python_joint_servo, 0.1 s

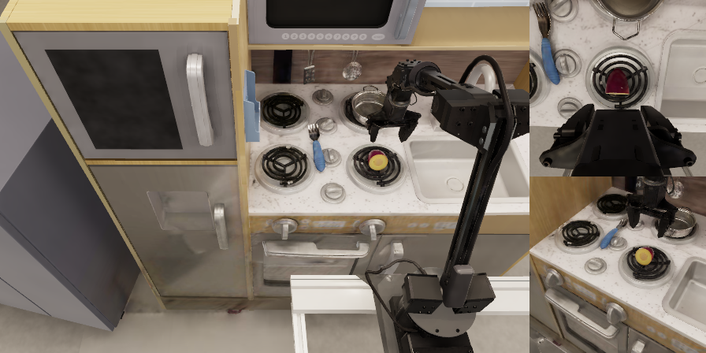R joints -1 22 8 1 58 -3, 349 -5 122, 0 0 -100, 1 -100 0, 50. Camera -195 255 767, 57 -2 -82, -3 -100 0
arm.servo_j([-0.019, 0.389, 0.142, 0.019, 1.013, -0.047])
arm.gripper.move(0.050)

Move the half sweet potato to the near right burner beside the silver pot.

finish()
